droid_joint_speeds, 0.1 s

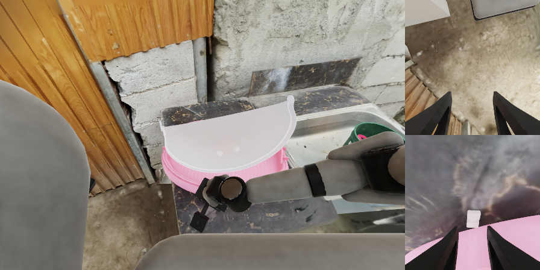R joints -42 20 -95 -97 -60 32 -71, 371 16 27, 24 -15 -96, 51 86 -1, 30. L joints -54 96 -79 -105 -7 -17 -48, 300 392 174, -4 -17 -99, -97 22 0, 44. Torso joints 706. Base. Camera 65 60 663, 69 0 -72, 0 -100 -1

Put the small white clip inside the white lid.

[0.01, 0.00, 0.00, 0.00, 0.00, -0.02, 0.01, 0.66, 0.00, 0.00, 0.00, 0.00, 0.00, 0.00, 0.00, 0.50, 0.000, 0.000, 0.000, 0.00]
